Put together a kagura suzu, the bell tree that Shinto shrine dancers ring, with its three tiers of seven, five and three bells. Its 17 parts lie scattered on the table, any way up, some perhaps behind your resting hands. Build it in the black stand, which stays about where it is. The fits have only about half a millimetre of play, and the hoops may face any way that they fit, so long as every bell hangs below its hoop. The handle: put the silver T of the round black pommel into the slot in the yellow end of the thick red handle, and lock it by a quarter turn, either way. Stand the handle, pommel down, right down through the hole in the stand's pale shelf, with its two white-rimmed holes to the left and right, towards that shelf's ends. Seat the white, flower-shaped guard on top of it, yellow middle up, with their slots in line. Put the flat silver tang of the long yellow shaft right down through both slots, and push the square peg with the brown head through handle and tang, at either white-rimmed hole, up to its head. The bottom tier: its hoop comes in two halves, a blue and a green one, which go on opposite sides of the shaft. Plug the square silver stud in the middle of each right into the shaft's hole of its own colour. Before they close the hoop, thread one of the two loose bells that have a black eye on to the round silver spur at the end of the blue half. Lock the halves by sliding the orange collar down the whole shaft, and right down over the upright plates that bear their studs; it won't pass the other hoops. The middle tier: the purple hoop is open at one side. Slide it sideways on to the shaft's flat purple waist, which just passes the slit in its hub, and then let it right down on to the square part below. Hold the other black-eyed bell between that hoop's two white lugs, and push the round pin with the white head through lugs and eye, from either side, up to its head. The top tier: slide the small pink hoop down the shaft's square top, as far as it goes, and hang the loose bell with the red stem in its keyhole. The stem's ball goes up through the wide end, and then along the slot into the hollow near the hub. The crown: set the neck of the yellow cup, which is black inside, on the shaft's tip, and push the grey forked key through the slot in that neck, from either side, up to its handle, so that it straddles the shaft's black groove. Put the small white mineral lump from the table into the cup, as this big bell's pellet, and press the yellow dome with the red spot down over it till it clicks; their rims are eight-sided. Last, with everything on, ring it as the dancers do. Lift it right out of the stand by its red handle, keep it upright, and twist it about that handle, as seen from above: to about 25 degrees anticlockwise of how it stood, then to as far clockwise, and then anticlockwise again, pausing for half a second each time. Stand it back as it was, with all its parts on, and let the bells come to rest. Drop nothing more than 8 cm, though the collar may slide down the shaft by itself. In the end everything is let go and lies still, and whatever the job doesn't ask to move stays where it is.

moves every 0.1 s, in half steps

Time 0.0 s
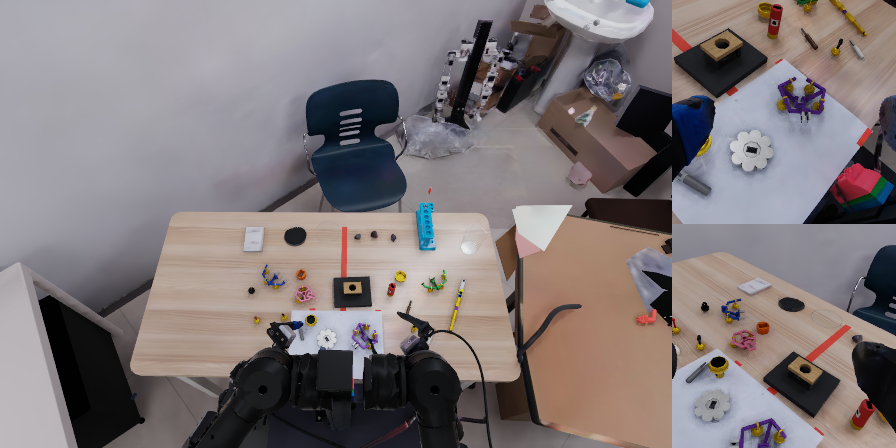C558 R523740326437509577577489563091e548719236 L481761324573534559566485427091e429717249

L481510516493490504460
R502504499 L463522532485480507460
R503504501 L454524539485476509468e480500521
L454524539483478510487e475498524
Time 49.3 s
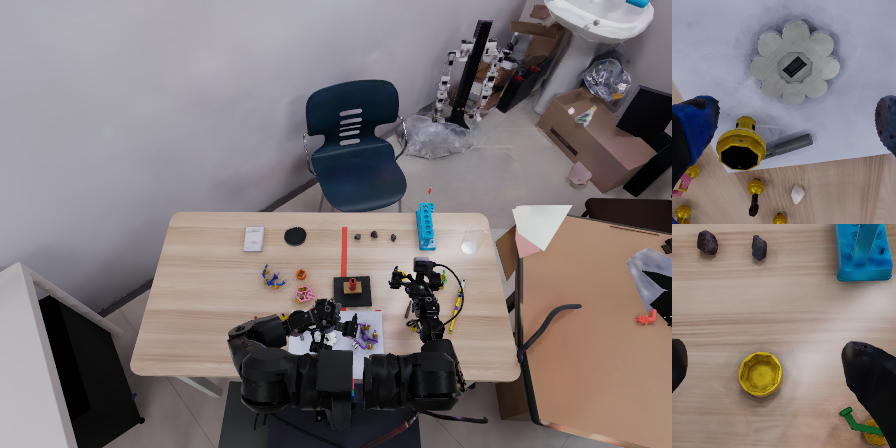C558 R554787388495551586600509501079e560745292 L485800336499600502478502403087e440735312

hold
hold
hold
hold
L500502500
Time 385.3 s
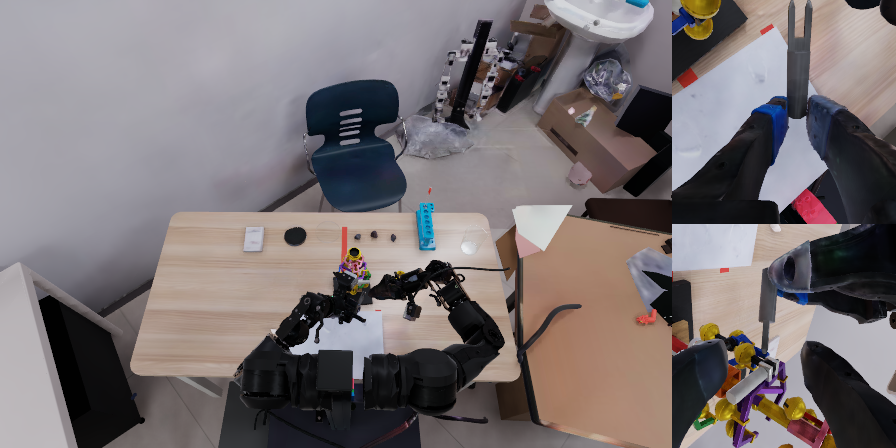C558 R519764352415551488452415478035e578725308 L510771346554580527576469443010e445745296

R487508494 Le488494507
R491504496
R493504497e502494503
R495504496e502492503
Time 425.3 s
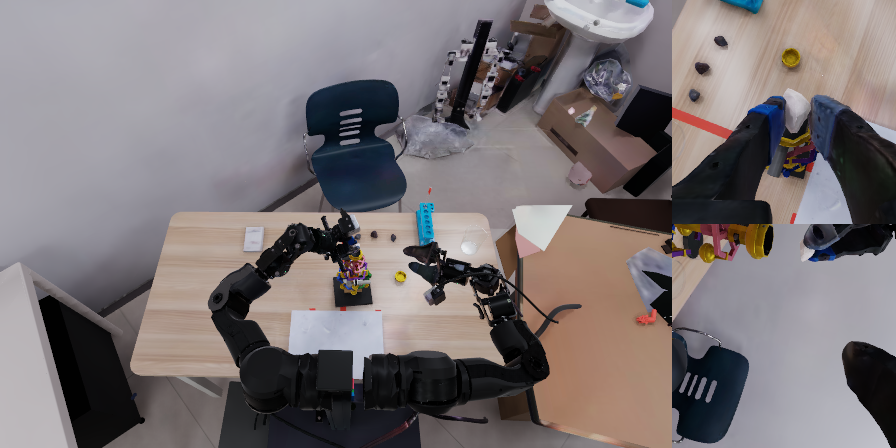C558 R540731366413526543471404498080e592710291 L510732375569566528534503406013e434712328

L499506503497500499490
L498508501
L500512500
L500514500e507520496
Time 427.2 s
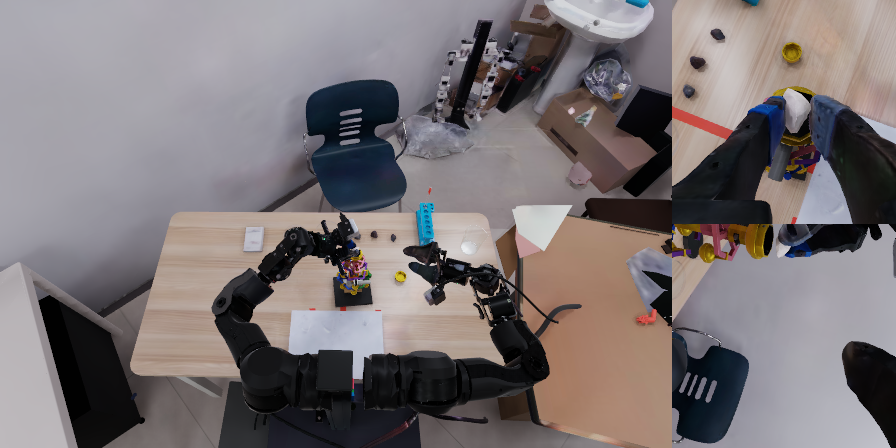C558 R540731366413526543471404498080e592710291 L509739376570566527535503406013e436717327

L500510500
L500506500
L500500500
hold
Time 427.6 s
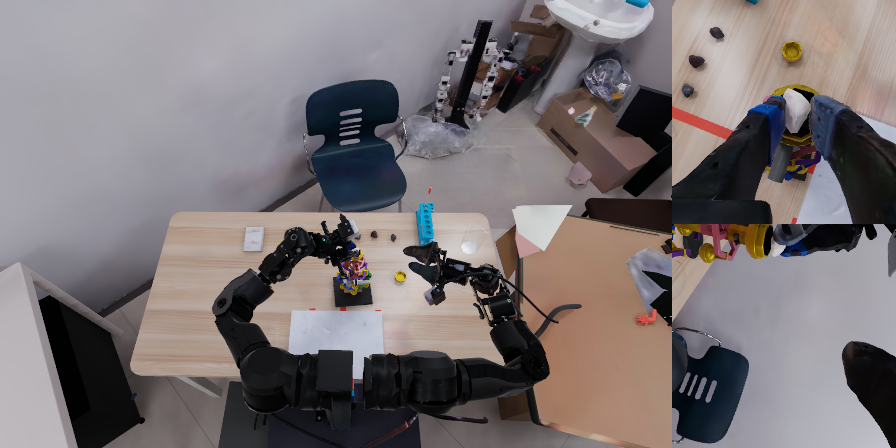C558 R540731366413526543471404498080e592710291 L509740376570566527535502406013e436717326

L502500499500500500514
hold
hold
L500500500500500500492
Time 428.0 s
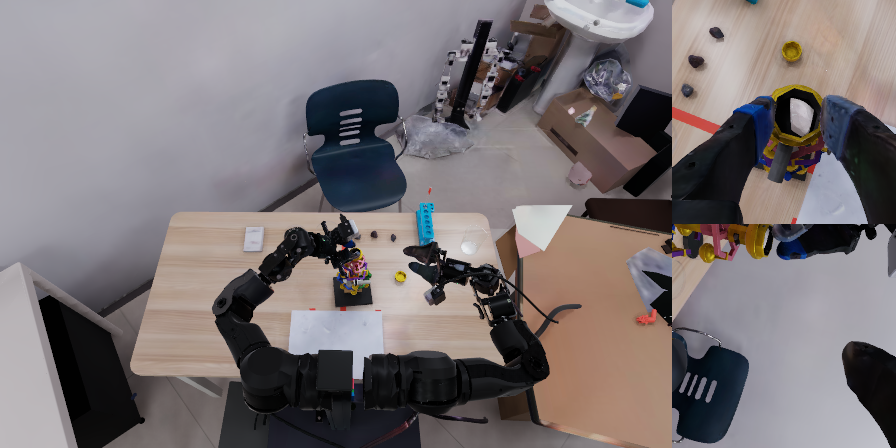C558 R540731366413526543471404498080e592710291 L509740376570566527535502406024e436717326

L500500500500500500491
L500500500500500500495
hold
hold
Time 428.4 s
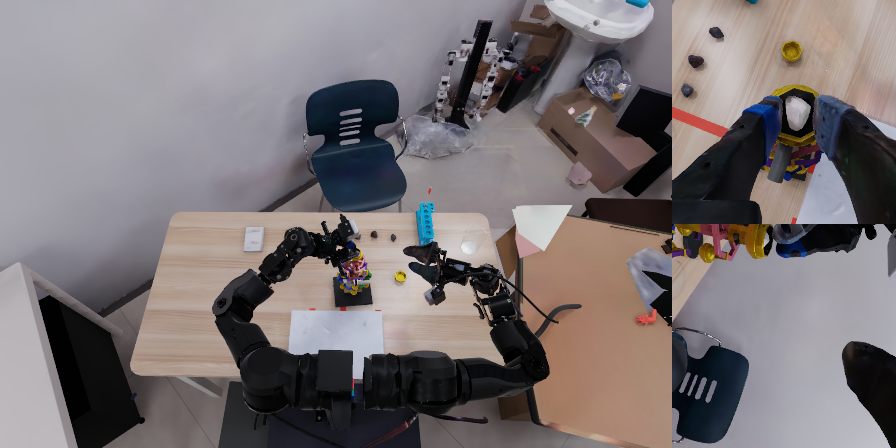C558 R540731366413526543471404498080e592710291 L509740376570566527535502406018e436717326

hold
L500500500500500500508
L500500500500500500508
L500500500500500500505
hold
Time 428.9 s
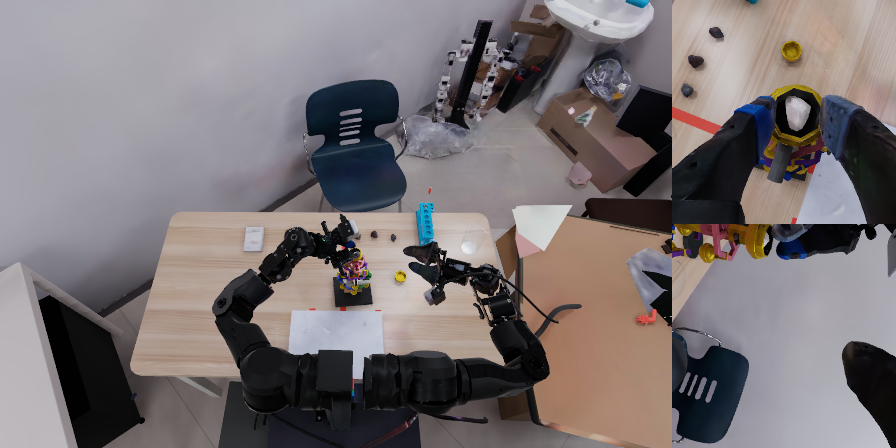C558 R540731366413526543471404498080e592710291 L509740376570566527535502406025e435717326

hold
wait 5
R499512503492510507483 L488472496
R500522504485520514483 L474446492503500501500
R498524501487516510489 L475448497
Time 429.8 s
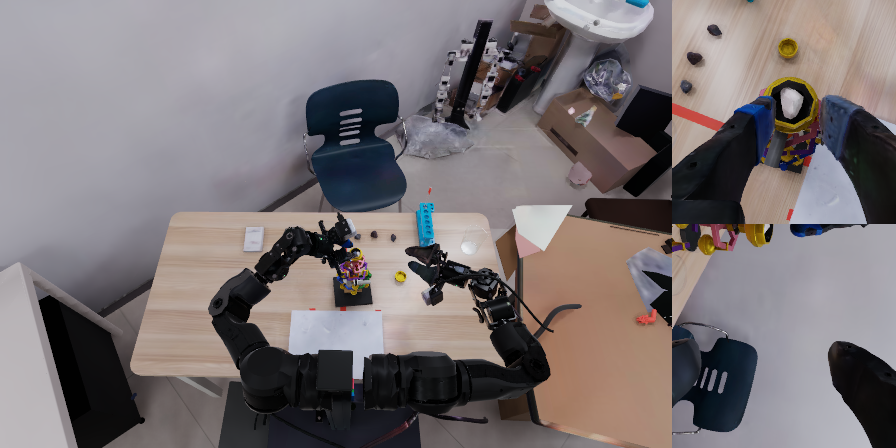C558 R540733367416523549477403505064e592710290 L507735375570567527534502406025e434715326

R497528499487516513500 L486468499504498500540
R499532503483524517500 L491488496501498502540
R499540503479528520500 L484502496503498505540
R497540502480526521500 L477508493504496507523e491514485
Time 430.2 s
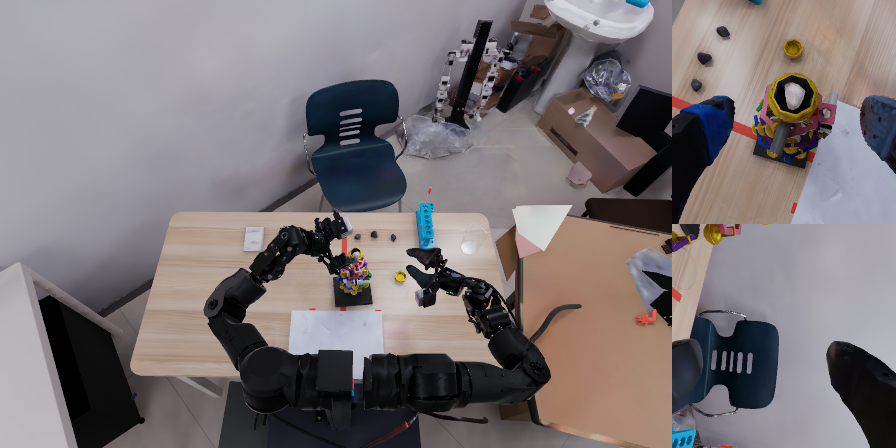C558 R542738369423519561491402519063e592711288 L505733374568567529535505407074e431714325

R497536502484524519500 L462524488510494513510e477520469
R494532501484522516500 L449542481515492517500
R493524500488516514500 L451540480515492517500
R493528500485518518500 L477520486507496508500
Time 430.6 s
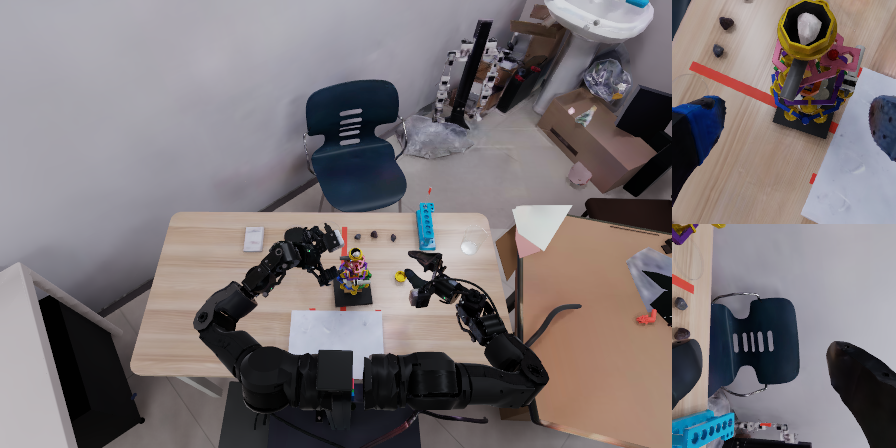C558 R542743370432518571505404529063e591712286 L496740372559571538539516409080e426717319

R495532503482524520500 L497502495
R495538503480526521500
R495536503480528521500
R495536503481528523500
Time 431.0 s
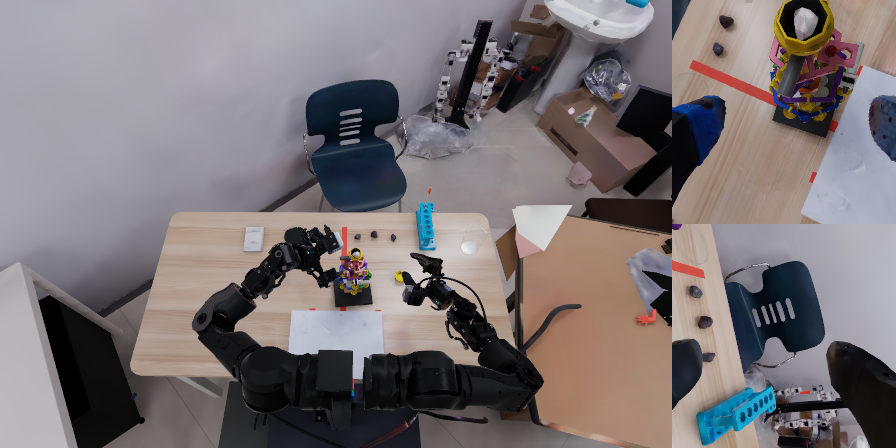C558 R543749372445519581524411538063e590717285 L496740371559571539539517409080e426717318

R492536502483526522500e481538488
R493536504481528523500e478540487
R496532505481528523500
R496530505483528522500
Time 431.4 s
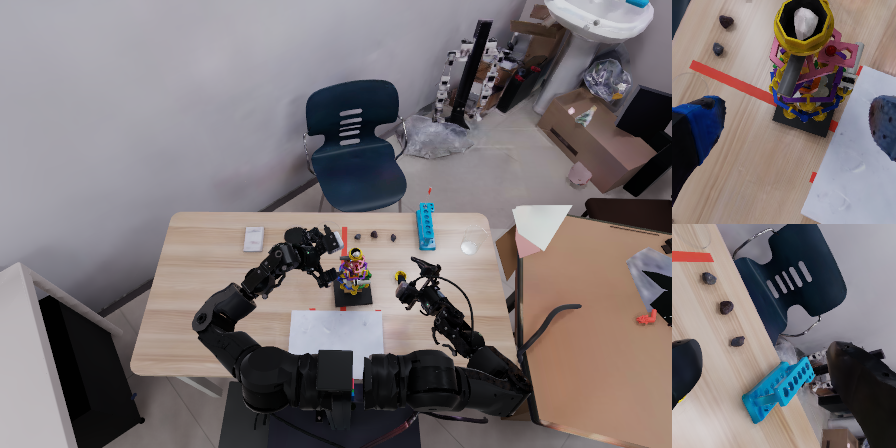C558 R543756373457523587542420542063e587722283 L496740371559571539539517409080e426717318

R497530507483528522500
R497532507483528522500
R501532509483528522500
R500534507483530522500
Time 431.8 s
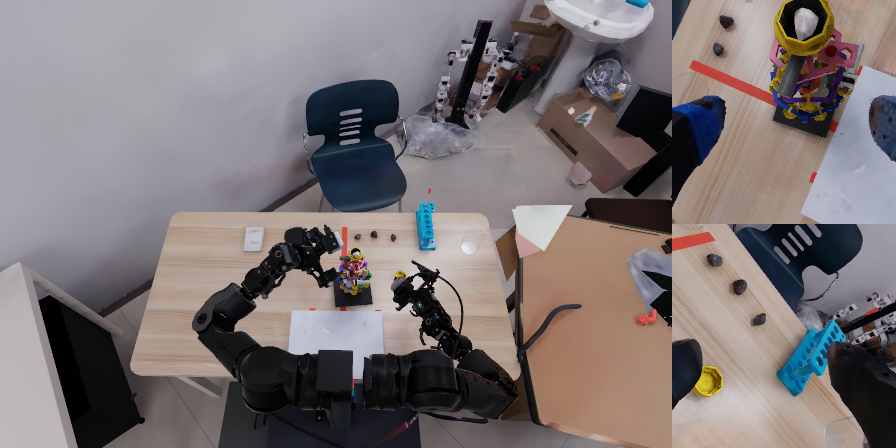C558 R544763375473530591563434540063e582729282 L496740371559571539539517409080e426717318

R500532507483530522500
R499530510483530522500
R501526513485530521500
R499526514485530521500
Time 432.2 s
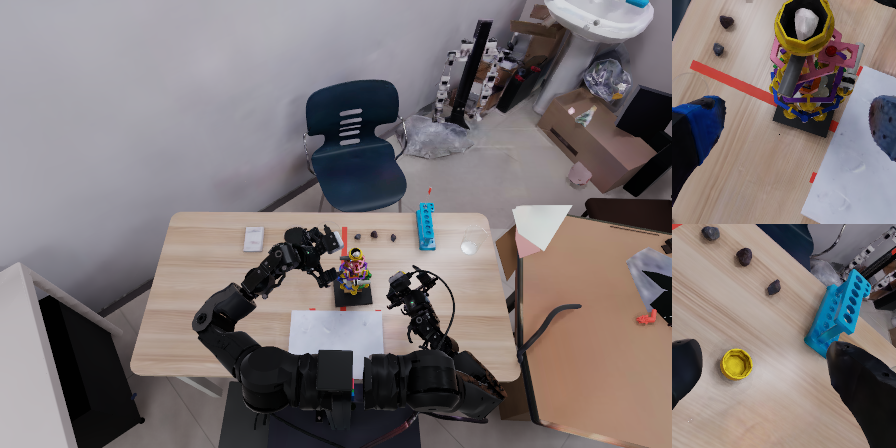C558 R544770376488540591579449533063e576735283 L496740371559571539539517409080e426717318

R501528513485528521500
R501530513485528521500
R503532512485530521500e455532511
R498530513483530522500e454530513
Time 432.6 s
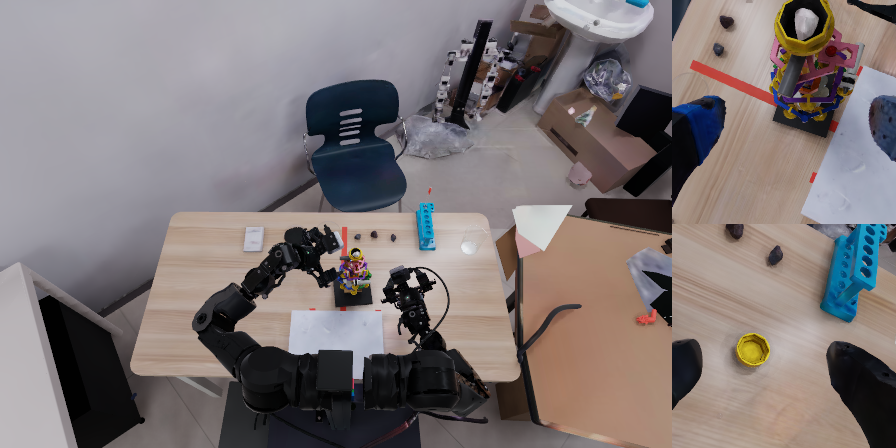C558 R545777378500550586591464521063e569740285 L496740371559571539539517409080e426717318

R499530510483530522500
R500528512485530521500
R500532512483530522500
R498532513483530522500
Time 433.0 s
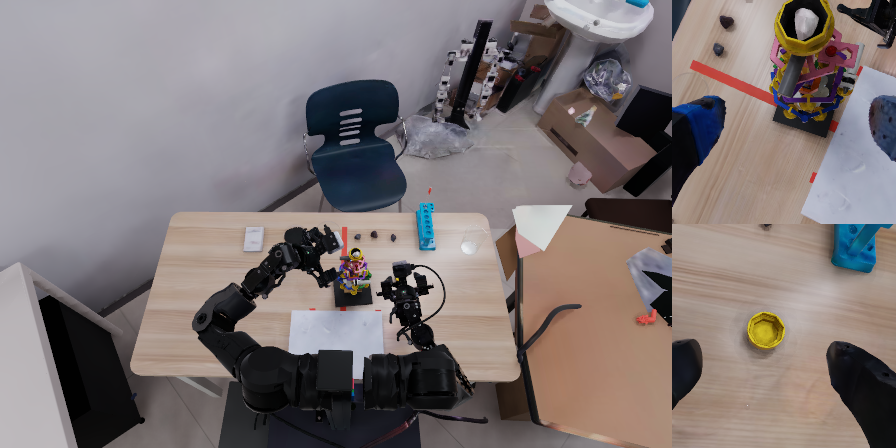C558 R546784379509562578598479505063e562744288 L496740371559571539539517409080e426717318

R499530514483530522500
R498530513483530522500
R499532514483530522500
R498532513486528520500
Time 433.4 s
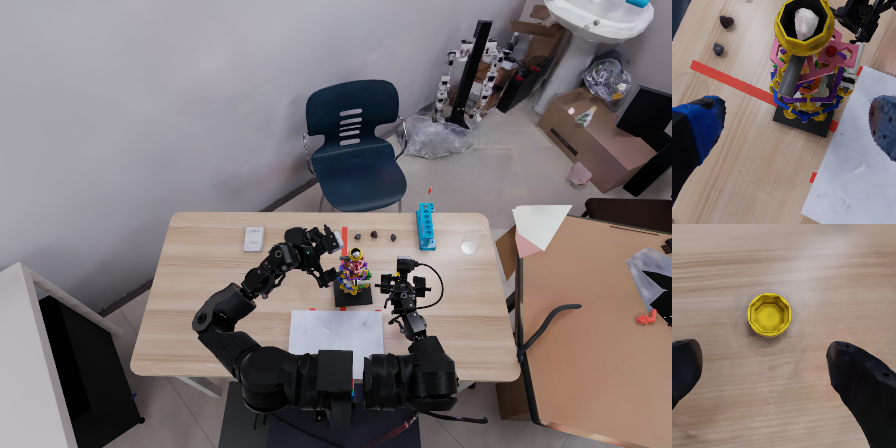C558 R548791381515572567599492486063e556746294 L496740371559571539539517409080e426717318

R498528513489522516500
R496522509489516513500
R497516511495510508500
R496512512e478502511
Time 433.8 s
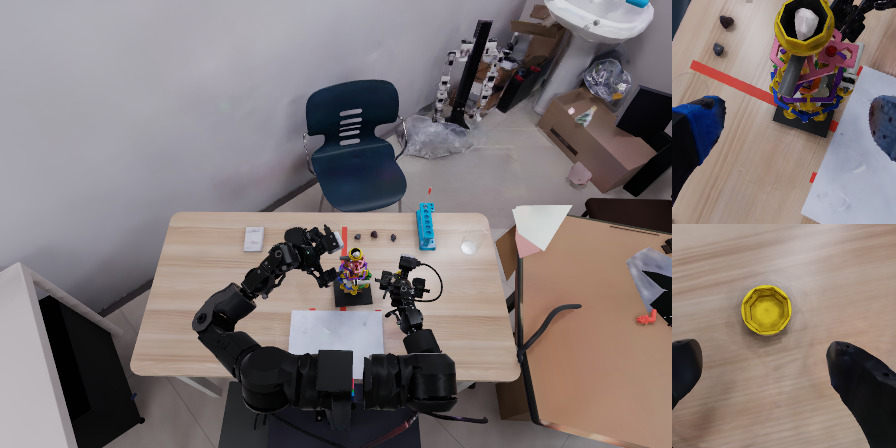C558 R548795382517577562597497477063e552746298 L496740371559571539539517409080e426717318

R493512509
R492512510
R495512510
R495510510
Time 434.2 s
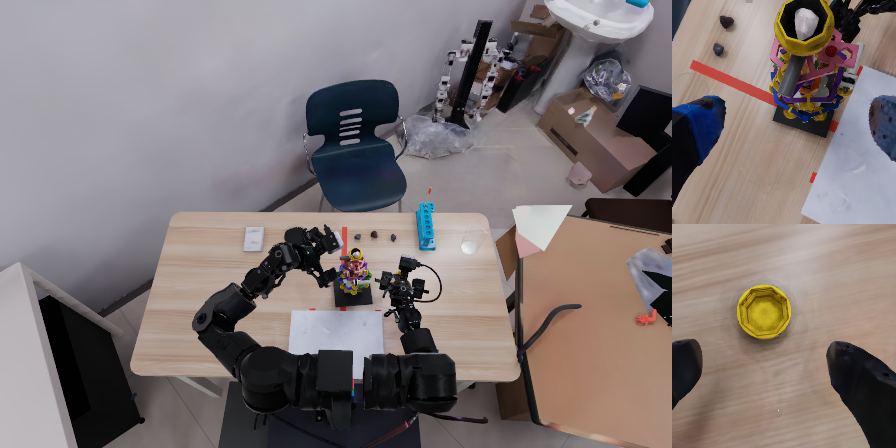C558 R549799383517577561597498475063e550746299 L496740371559571539539517409080e426717318

R492504507
R491498508
R491496508
R491496505
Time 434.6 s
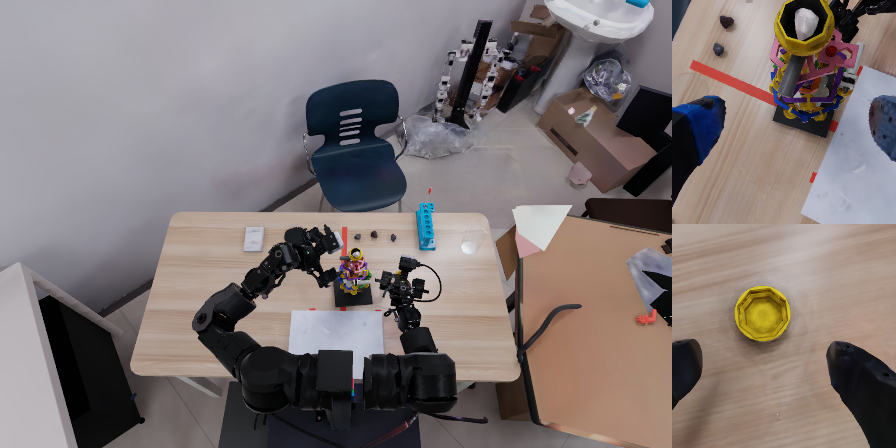C558 R549799384517577561597498475063e550746300 L496740371559571539539517409080e426717318

R491496505
R491496505
R493496504
R497496502
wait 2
R500502500498496501500
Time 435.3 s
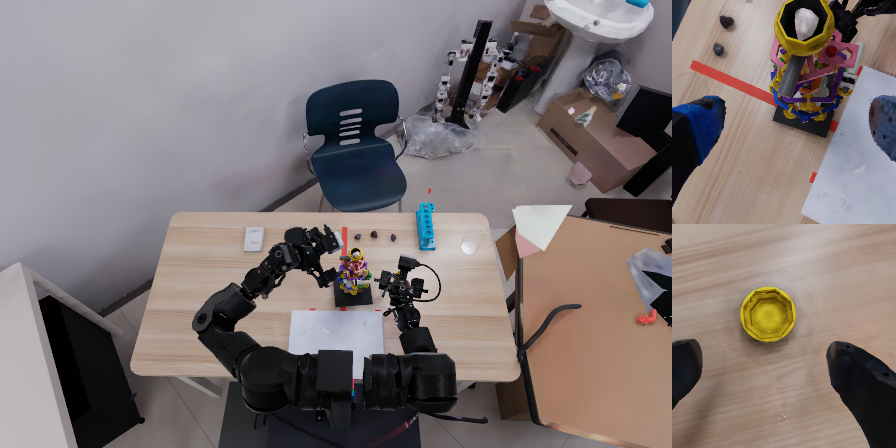C558 R548799384516577561597498476063e549746300 L496740371559571539539517409080e426717318

R501504502496496500500
R504502502497496499500
R504504502496496500500
R507512503488488500500
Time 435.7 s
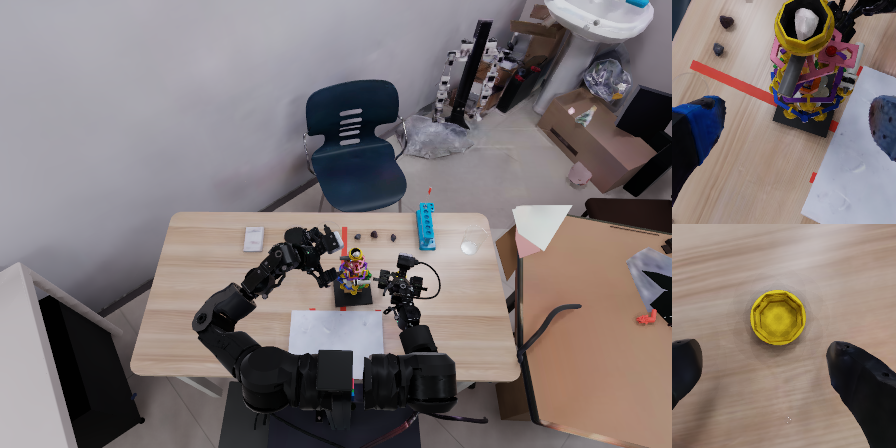C558 R547799385513579560598499480063e550745302 L496740371559571539539517409080e426717318

R510518508484482500500
R514522515481480500500
R511524514481482500500
R513518513486486499500
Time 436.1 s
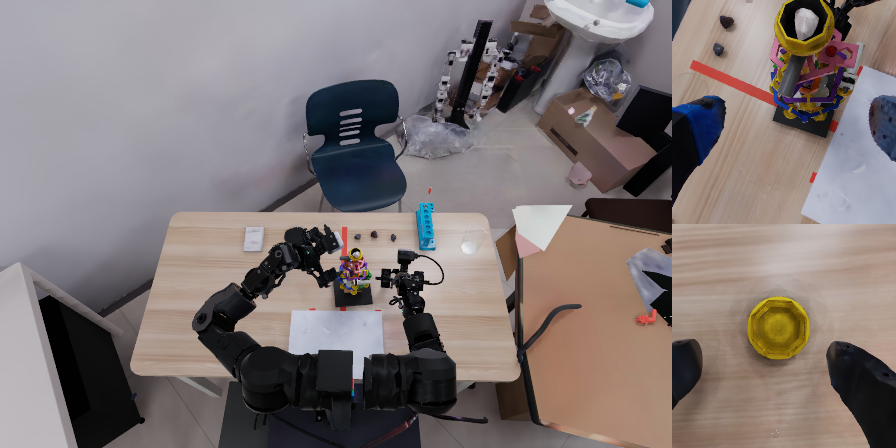C558 R547803388504585552600499493063e551742309 L496740371559571539539517409080e426717318

R511516510492492498500
R507516508
R504516507
R497514507
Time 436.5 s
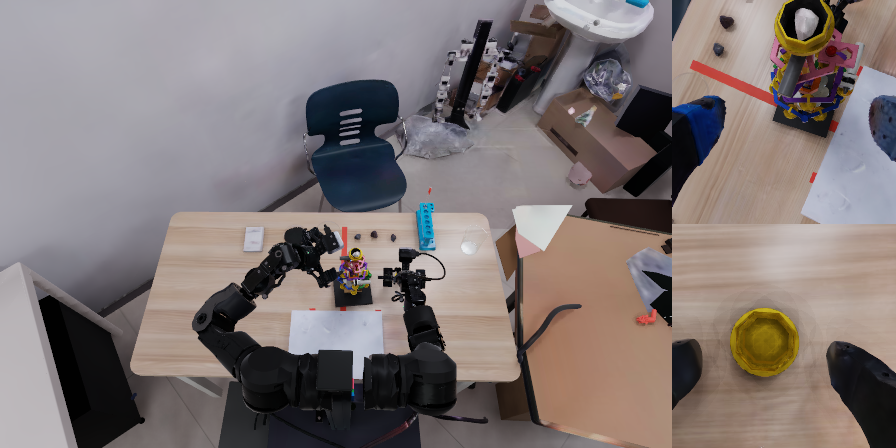C558 R549806389504587550600498495063e550740313 L496740371559571539539517409080e426717318

R497514507
R499514505
R498508501498498501460
R500502500498498501460
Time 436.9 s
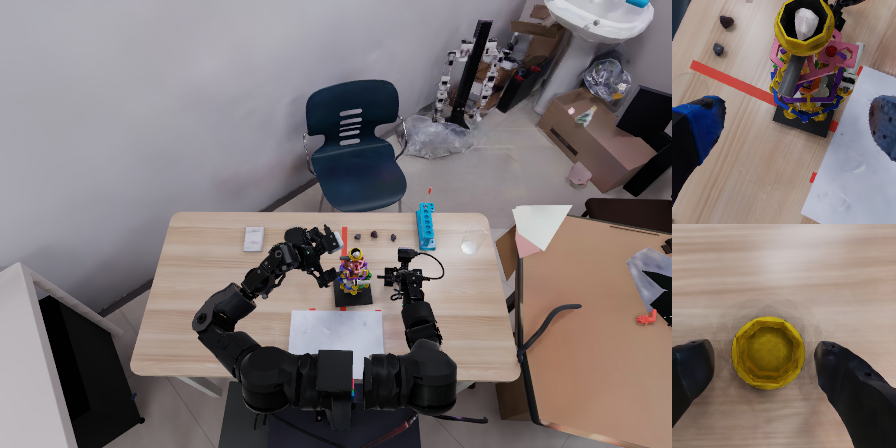C558 R549808390503587550600499495044e548738316 L496740371559571539539517409080e426717318

R502500499500498500460
R503502498499500498462
R503502498499500498462
R503502498499500498462
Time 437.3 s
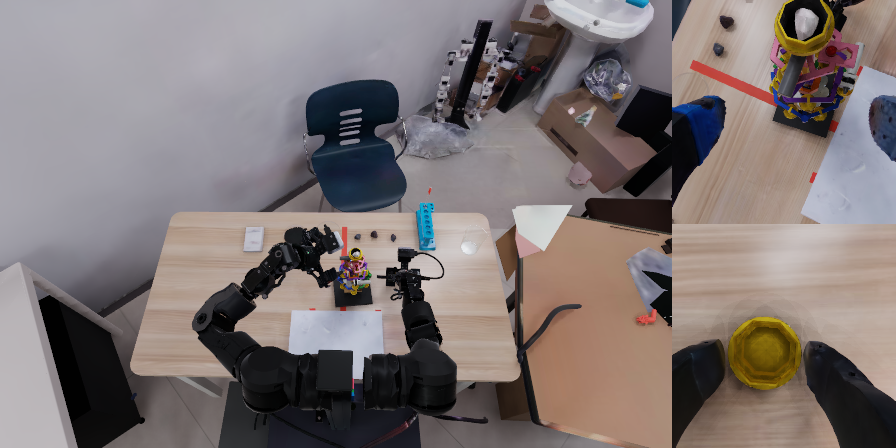C558 R548808390503587550600499496038e548738316 L496740371559571539539517409080e426717318

hold
R502486496 L499506491489492493483
R504470495498502501490 L499512482475484485483
R505454501 L498516478471482483491
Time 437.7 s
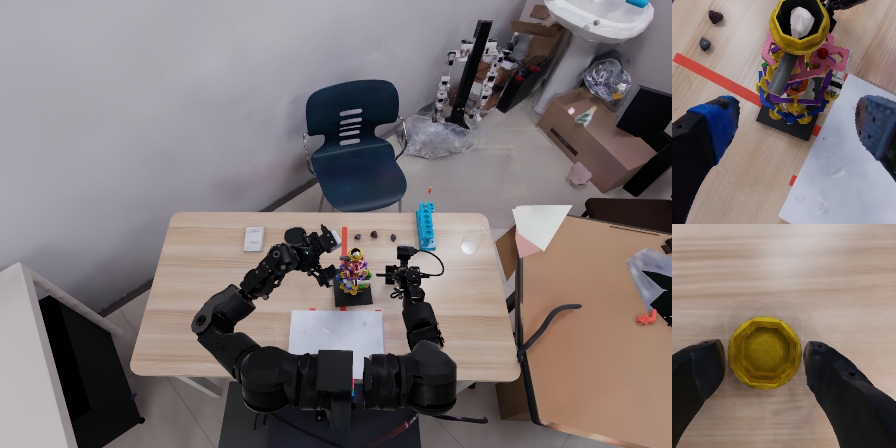C558 R548805391503587549600499496038e549739315 L496740370561570537545508411064e426717317

R508456498 L497518479472482484500
R503472501 L496518477470482485500
R503490501 L497516476469482484500
R505502497 L497516479471482483500e503528477
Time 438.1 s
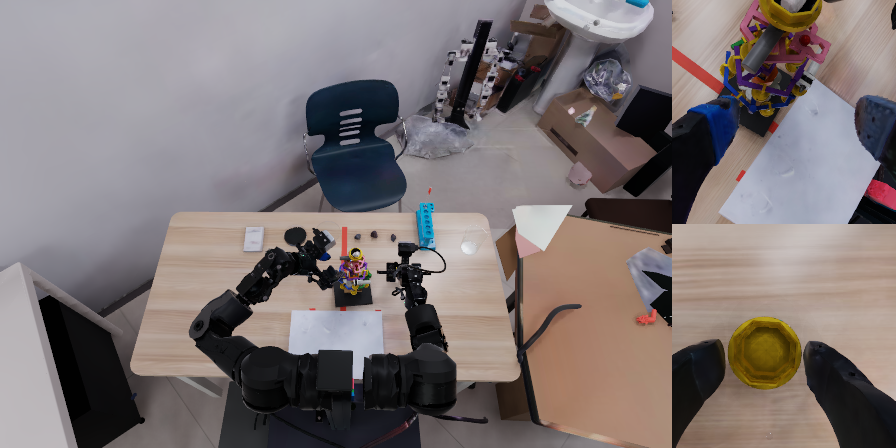C558 R548799391503587550600499497038e552740312 L495743366565569530557481420064e424720314

R505502497 L497516479471482483500e506534475
R505500497 L503516477470482481500
R505500497 L503516477471482483500
L501516478471482483500
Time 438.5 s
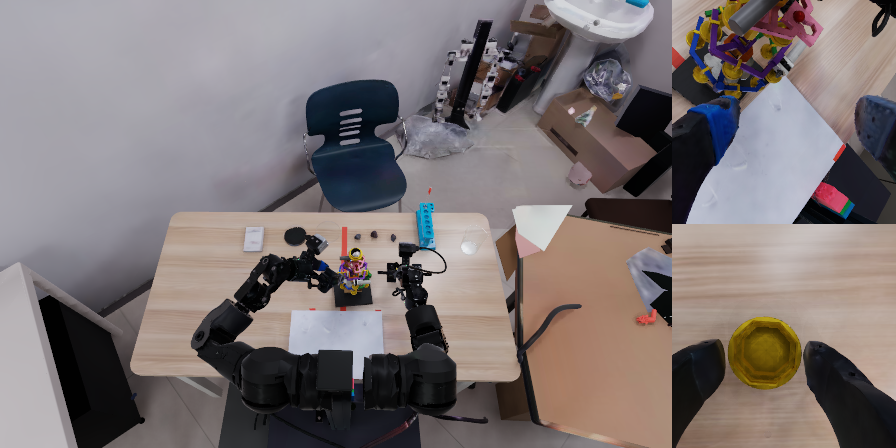C558 R548800390503587549600499496038e552740312 L496746361570567525563458434064e425725309

L501514478473482481500e513536471
R497490495505498504490 L498514480471480483500e518542468
R492480491510496508490 L502514476470482481500
R489474478521492515490 L500514477471482483500
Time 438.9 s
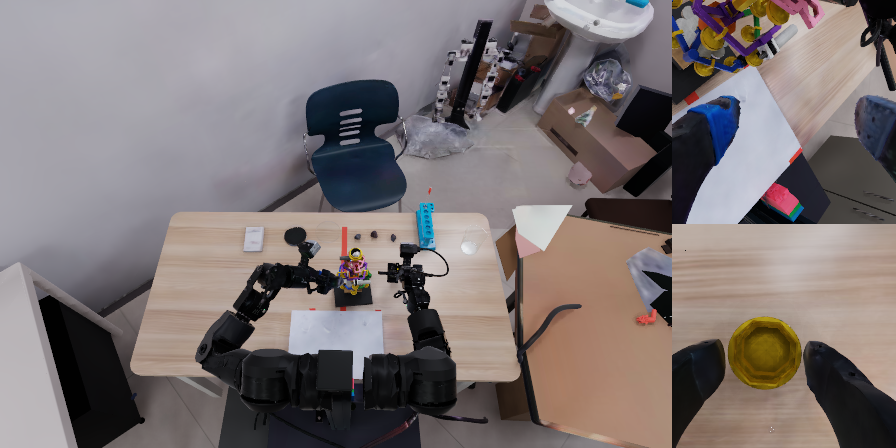C558 R547797389499584554600503497038e554742308 L495749358575562523565439454064e427731303

R485472472528490520490 L501516478471482483500
R486478464528490520490 L503514477470482481500e534544463
R483480464527490521490 L500514477470482481500
R484484470523492519490 L499514479470482481500
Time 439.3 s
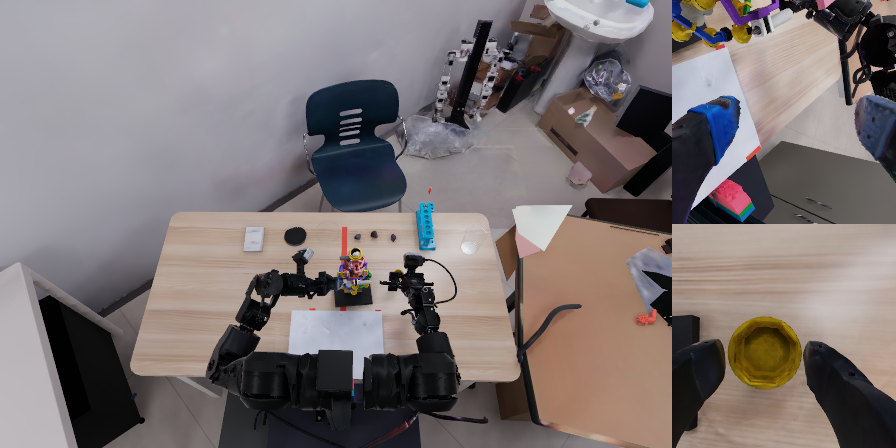C558 R544792383483571569598518505038e558745295 L495751354580557521560424477064e432737297

R491490473518494515490 L501514478471482483500
R491492482513496511490 L503514477470482481500
R493494488509496507490 L500514477470482481500
R492492491510496508490 L501514478471482483500
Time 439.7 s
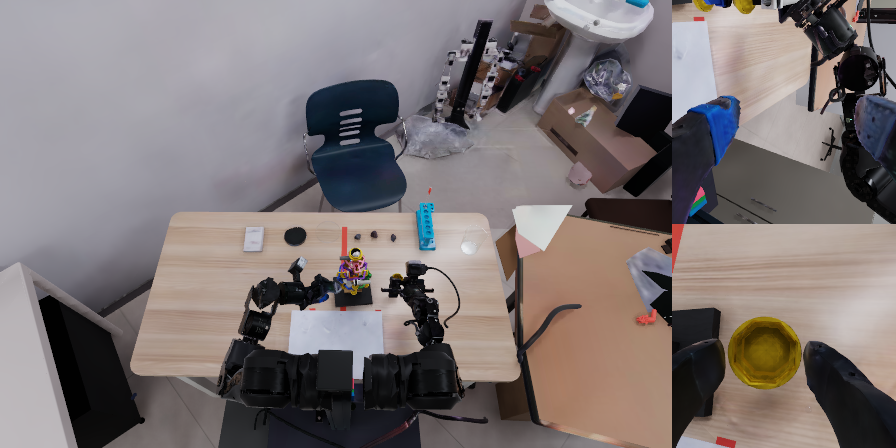C558 R543790380476563574596525510038e559746288 L495754351583551521552415501064e438742290

R491488489512496509490 L501514478471482483500
R481482476520494514490 L501512478472482480500e543520463
R472476468527490521490 L501512478472482480500e546520463
R464476459528490523490 L500516481471480483500
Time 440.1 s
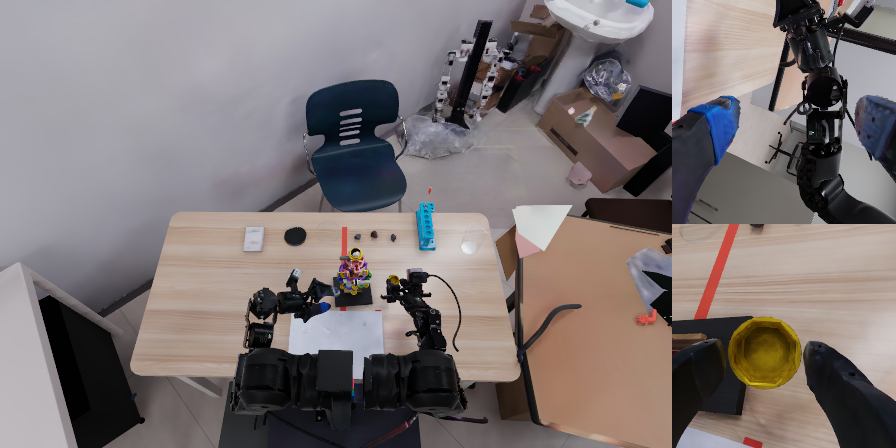C558 R539785376466548581592533519038e559746282 L495756347587544522538411525064e445746283

R464476459527492521490 L500516481469480484500
R455474457526490524490 L502512485478486487500
R453476456526490524490 L504508491488492491500e540510485
R448474456526490524490 L503504498495496496500e539510495
